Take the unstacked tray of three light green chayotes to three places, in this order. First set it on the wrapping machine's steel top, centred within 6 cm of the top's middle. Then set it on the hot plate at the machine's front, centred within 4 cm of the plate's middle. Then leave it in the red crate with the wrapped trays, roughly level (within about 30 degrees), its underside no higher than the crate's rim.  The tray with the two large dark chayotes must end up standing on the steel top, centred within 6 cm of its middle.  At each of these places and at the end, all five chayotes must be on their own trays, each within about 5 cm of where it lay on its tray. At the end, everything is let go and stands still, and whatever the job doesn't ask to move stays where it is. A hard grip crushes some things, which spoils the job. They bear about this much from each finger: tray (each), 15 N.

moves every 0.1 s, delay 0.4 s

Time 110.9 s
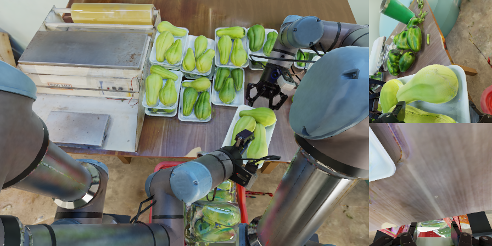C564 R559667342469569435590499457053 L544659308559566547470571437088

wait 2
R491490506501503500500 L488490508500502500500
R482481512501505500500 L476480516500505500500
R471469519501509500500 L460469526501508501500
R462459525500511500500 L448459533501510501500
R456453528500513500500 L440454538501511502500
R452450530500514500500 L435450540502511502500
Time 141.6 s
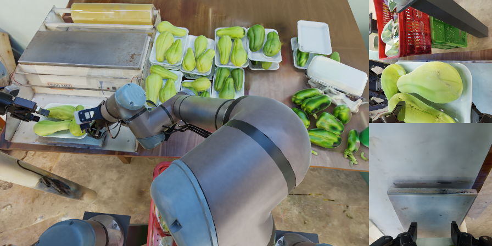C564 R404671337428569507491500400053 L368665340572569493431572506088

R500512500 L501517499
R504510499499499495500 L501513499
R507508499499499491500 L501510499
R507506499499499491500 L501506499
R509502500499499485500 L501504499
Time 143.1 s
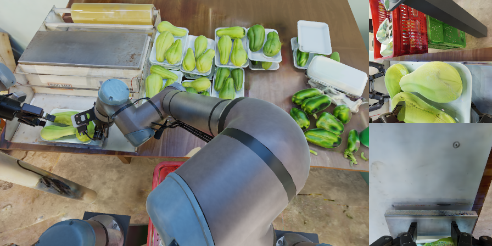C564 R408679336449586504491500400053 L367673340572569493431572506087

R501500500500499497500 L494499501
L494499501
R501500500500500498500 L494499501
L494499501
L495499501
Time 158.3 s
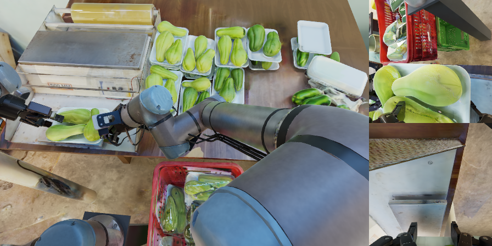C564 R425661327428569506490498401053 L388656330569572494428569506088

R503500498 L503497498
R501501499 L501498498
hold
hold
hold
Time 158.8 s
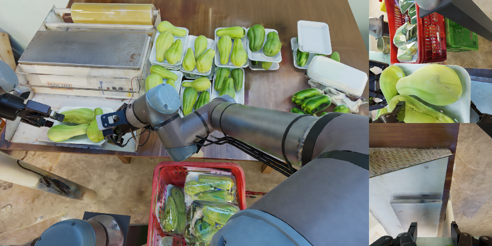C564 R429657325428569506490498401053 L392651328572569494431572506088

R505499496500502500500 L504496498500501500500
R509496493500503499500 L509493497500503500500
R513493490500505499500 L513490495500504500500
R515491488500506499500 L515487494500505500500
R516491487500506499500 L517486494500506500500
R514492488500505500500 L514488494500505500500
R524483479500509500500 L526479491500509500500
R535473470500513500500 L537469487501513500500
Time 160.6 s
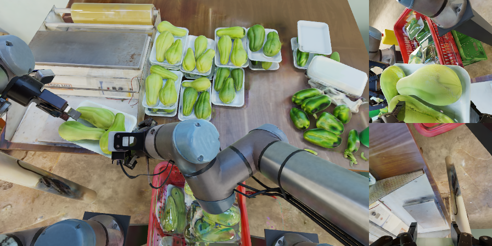C564 R454636305434569529459498409053 L420629319566569471436572527088

R520491481500509500500 L524487490501508500500
R518492483500508500500 L522489491501508500500
R517493483500508500500 L521490491500507500500
R514495486500507499500 L518492493500506500500
R514498486500507499500 L518495493500506500500
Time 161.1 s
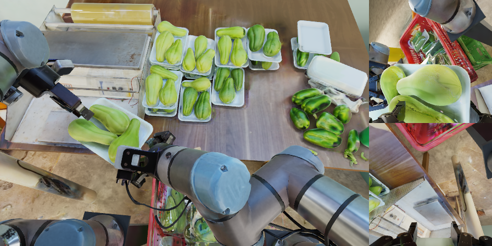C564 R466626294440569540444498417053 L435619314560569460442572538088

R514502485500507499500 L518499492500507500500
R514504484500508500500 L519501491500508500500
R515506483500508500500 L520503490500508501500
R515507482500509500500 L521505490500509501500
R515507482500509500500 L521506490500509501500
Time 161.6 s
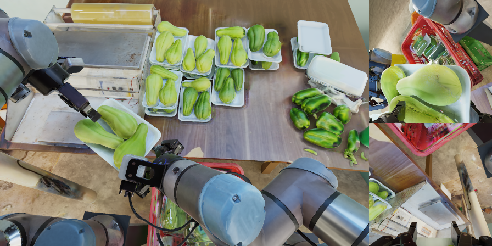C564 R470624290443569544437499422053 L441617312557569456445573542088

R514507483500508500500 L520506490501508500500
R513509484500508499500 L519508490501508500500
R512511484500508499500 L518510491501508500500
R511513484500508499500 L517512491500508500500
R511515484500508500500 L517513491500508500500
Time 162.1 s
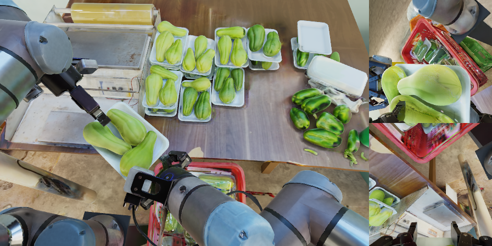C564 R474625285447569549431498427053 L447618310553569451449572546088

R511515485500508500500 L517514490500508500500
R511516485500508500500 L517515490500508500500
R511516485500508500500 L517515490500508500500
R510514487500507500500 L515513492500507500500
R509514487500507499500 L515514492500506500500
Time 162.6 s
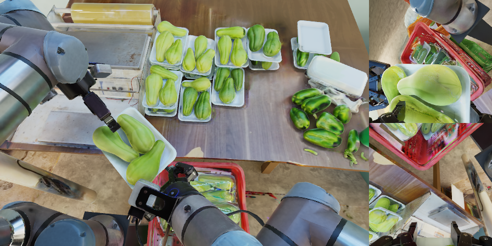C564 R478628280452570553425499434053 L453621307549569447453572551088

R509515487500507499500 L515514492500506500500
R509516486500507499500 L515515491500507500500
R510516486500508499500 L516515491500507500500
R510517486500508500500 L516516491500507501500
R510517486500508500500 L516516491500508501500
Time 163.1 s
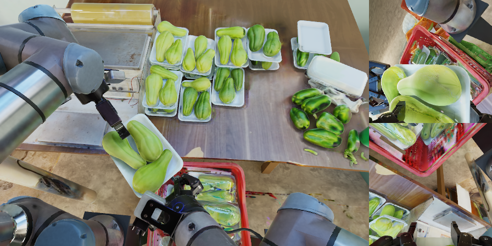C564 R481632275456569557420498440053 L458625304545569443458572555088

R510517486500508500500 L517516491500508501500
R509515487500507499500 L515514491500507500500
R509515487500507499500 L515514491500507500500
R509515487500507499500 L515515491500507500500
R509516487500507499500 L515515491500507500500
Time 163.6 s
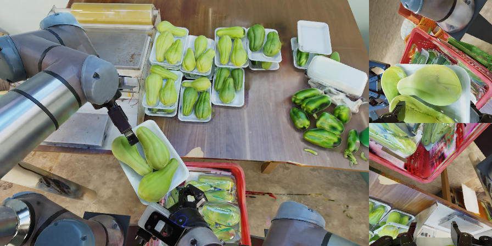C564 R483636272460569560416498446053 L463629302540569440461572557088

R509516487500508499500 L516515491500507500500
R509517487500508500500 L516516491500507500500
R509517487500508500500 L516516491500507500500
R510517487500508500500 L516516490500507500500
R509515488501507499500 L514514491500507500500
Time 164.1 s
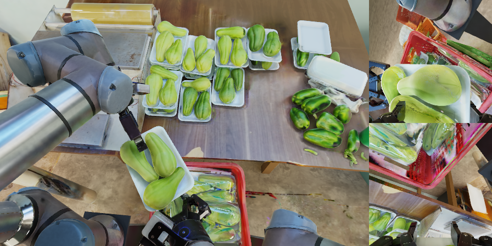C564 R486641267465570563412498453053 L468633299535569437466572560088

R509514488501507499500 L515514491500507500500
R509515488501507499500 L515514491500507500500
R509515488500507499500 L516514491500507500500
R509516488500507499500 L516515491500507500500
R509516488500507499500 L516515490500507500500
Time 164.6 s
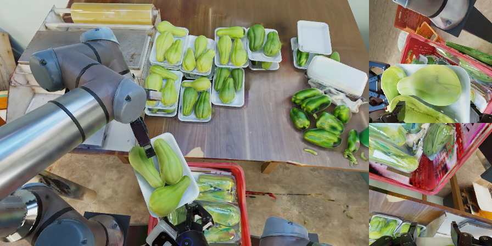C564 R489645263470570565408498460053 L473638296530569434471572563088

R509516488500507499500 L516516490500507500500
R510516487500507499500 L516516490500507500500
R509515489501507499500 L515514491500507500500
R509515489501507500500 L515514491500507500500
R509515489501507500500 L515514491500507500500
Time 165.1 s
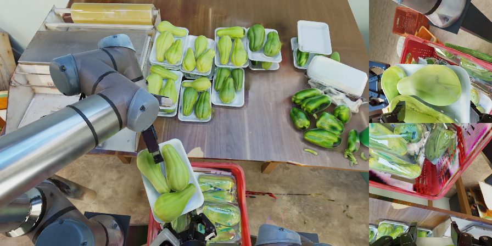C564 R491649260475570567406498467053 L478642294526569432476572565088

R509515489500507500500 L515514491500507500500
R509515489500507499500 L516515490501507501500
R509516489500507499500 L516515490501507501500
R509516488500507499500 L516515490501507501500
R509515488501508499500 L516515490500507500500
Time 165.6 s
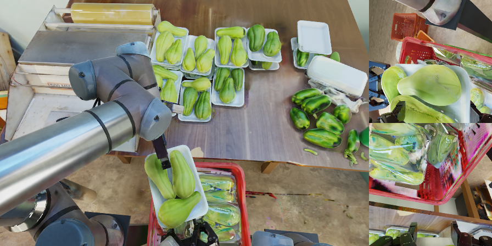C564 R493653256479569569404498473053 L483646291521569431480572566088

R508513490501507499500 L514514491500506500500
R508513490501507499500 L514514491500507500500
R508513490501507499500 L514514491500507500500
R508514490500507500500 L515515491500507500500
R508514490500507500500 L515515491500507500500
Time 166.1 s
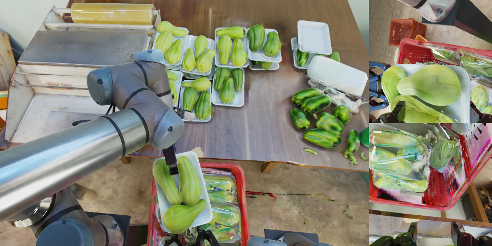C564 R496658252485570570402498481053 L488650288515569430485572568088

R508515490500507500500 L516515490500507500500
R508515490501507500500 L516515490500507500500
R508515490501507499500 L517515490500507500500
R507513491501506499500 L515513491500507500500
R508513491501506499500 L515513491500507500500
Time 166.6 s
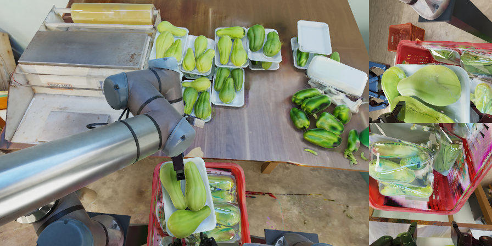C564 R498662249490570571401498488053 L493654285510569428490572568088

R508513491501507499500 L515513491501507500500
R508513491501507499500 L515514491501507500500
R508514491501507499500 L516514491501507500500
R508514491501507500500 L516515491500507500500
R508515491500507500500 L517515491500507500500
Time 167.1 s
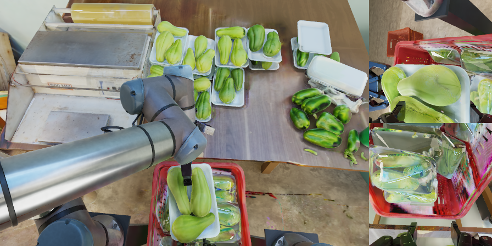C564 R500666246496570571400498495053 L498658282505569428495572569088

R508515490500507500500 L517515490500507500500
R507513491500506499500 L515513491500506500500
R507514492500506499500 L514514491500506500500
R507515492501506499500 L513515492501506499500
R507517492501506498500 L513516492501506499500
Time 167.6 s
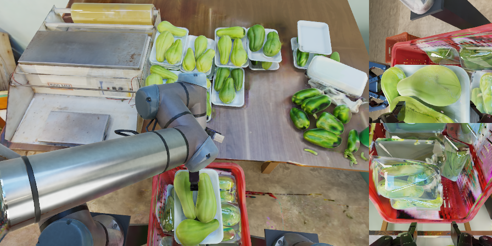C564 R503670243501570572400498503053 L502663279499569428500572569088

R507518492501506498500 L513518492501506499500
R507519492500506498500 L514518492501506499500
R508519492500506498500 L514519492501506499500
R508519493500506498500 L514519492501506498500
R507517494500505499500 L512516493501506499500
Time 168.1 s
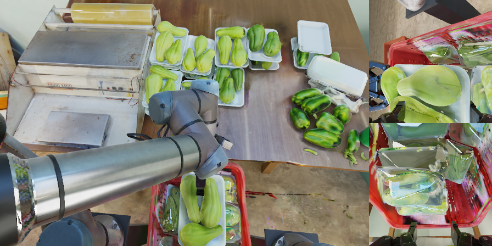C564 R505675241506570571400499510053 L507667277495569428505572569088

R506519495500504498500 L509518494501505498500
R505520496500503497500 L507519495501504497500
R504522497500502497500 L505521496501503497500
R503523497500502496500 L504523497501502497500
R503523497500502496500 L503523497501502497500
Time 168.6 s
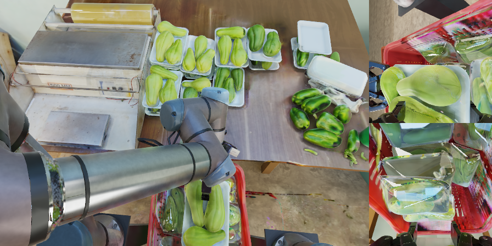C564 R507679238511570571401500515053 L510672274492570429510572569088

R503522498500502497500 L503522497501501497500
R502521498500502497500 L502520497501501497500
R502519498500501497500 L502519498501501497500
R502517498 L501517498501501497500
R502515499 L501515499
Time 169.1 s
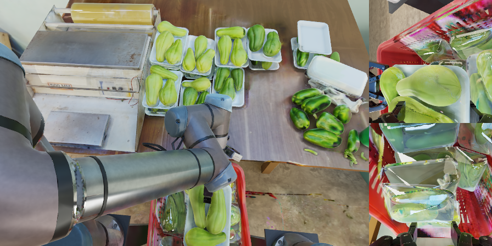C564 R508686237516570570402504518053 L513679273492571430515570570088

R502514499500500497500 L500514499
R501513500 L499512499501501498500
R501512500 L499511500
R501511500 L499510500501500498500
R501509501500500498500 L499510500
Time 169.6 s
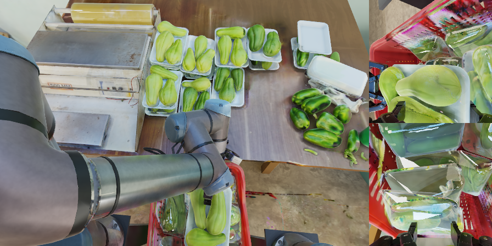C564 R508691237518570570402506519053 L513684272493572431517569570088

R501509501 L499509500
R501508501 L499508500500500498500
R501507501 L498507500
R501506501500500498500 L498506500
R501506501 L498506500
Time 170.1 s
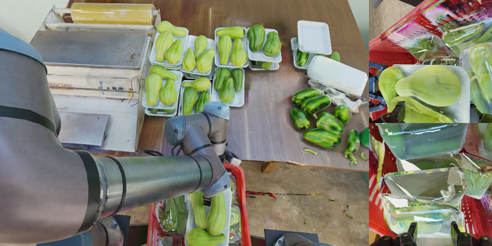C564 R508694237519569569402507519053 L513686272494572431519569570088

R501506501 L498505501
R501505501 L498505500501500499500
R501505501 L499505500
R501505501 L499505500
R501505501500500498500 L499505501
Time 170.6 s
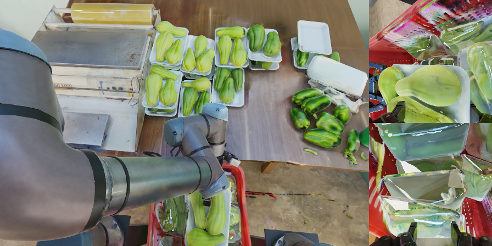C564 R508696237520569569402509520053 L513689272495572431520568570088

R501505501 L498505500
R501505501 L498505500
R501505501 L498505500500499499500
R501505501 L498505500
R501504501 L499504500
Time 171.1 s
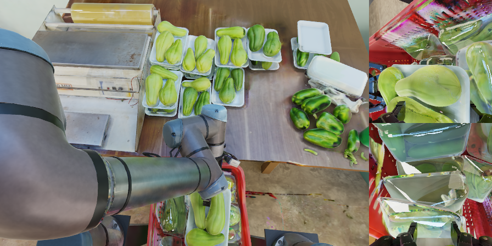C564 R508698237521569569402509520053 L513690272496573432521568571088

R501503501 L499503501
R501502501 L499502501
R501502501 L499502501
L498501501
hold
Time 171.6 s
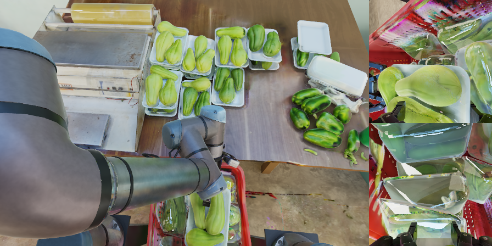C564 R508699237521569569402510520053 L513691272497573432521567571088

hold
hold
hold
hold
hold
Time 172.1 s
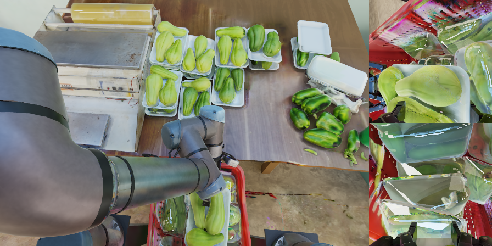C564 R508699237521569569403510520053 L513691272497573432521567571088

hold
R501501500 L501501499
R501503500 L501503499501500500500
R501505500 L500504499
R500506500 L500505499
R500506500 L500505499502501500500
R500506500 L500505499
R500506500 L500505499
R500505500 L500505499
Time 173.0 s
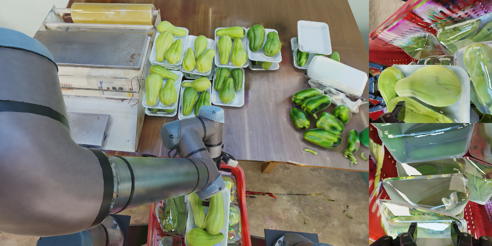C564 R508700237521569569403511520053 L513692272497573432521567571088

R500505499 L500504499
R500503499 L500503499
R501503499 L500503499
R500503499 L500503499501500500500
R500503500 L500503499
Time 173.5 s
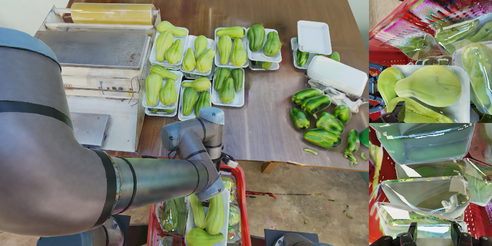C564 R508702237521569569403511520053 L513693272497574433521566572088

R500504500 L500503499
R500504500 L500503499
R500504500 L501503499
R501504500 L501503499
R501504500 L501503499501500500500
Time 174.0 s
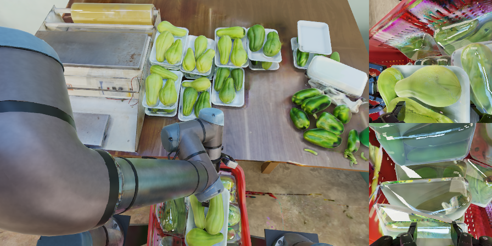C564 R508703237522569569403511520053 L513694272497575433521566573088

R501503500 L500503499
R500502500 L500502499
hold
hold
hold
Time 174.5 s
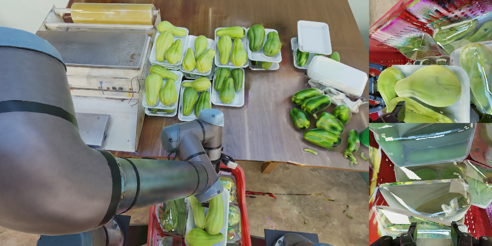C564 R508704237521569569403511520053 L513695272497575434521565573088

hold
R500501499 L501501500
L501502500501500500500
R500502499 L501503500
R500503499 L501503500
R499503498 L501504500502500499500
R499503498 L500503500
R499502498 L500502500
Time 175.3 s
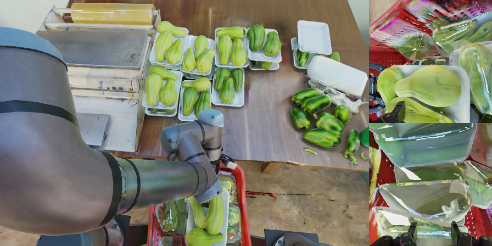C564 R508705237522569569403511520053 L513696272498575434521565573088

hold
hold
hold
hold
hold
